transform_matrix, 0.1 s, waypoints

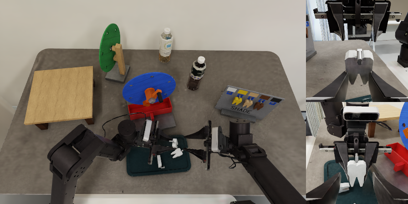R 234 -125 171, 16 94 -30, 99 -17 0, 42. L 241 -84 129, -16 -99 -1, -99 16 1, 25. Camera 1 3 873, 50 -1 -87, 0 -100 1
right matrix: 0.050 0.985 0.163 0.234 0.299 -0.171 0.939 -0.125 0.953 0.002 -0.303 0.171; gripper: 0.042
left matrix: 0.003 -0.987 -0.162 0.241 -0.015 0.162 -0.987 -0.084 1.000 0.006 -0.014 0.129; gripper: 0.025

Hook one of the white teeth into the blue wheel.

right matrix: 0.059 0.985 0.164 0.237 0.297 -0.174 0.939 -0.108 0.953 -0.006 -0.302 0.161
left matrix: 0.009 -0.987 -0.161 0.241 -0.023 0.161 -0.987 -0.083 1.000 0.012 -0.022 0.129; gripper: 0.012
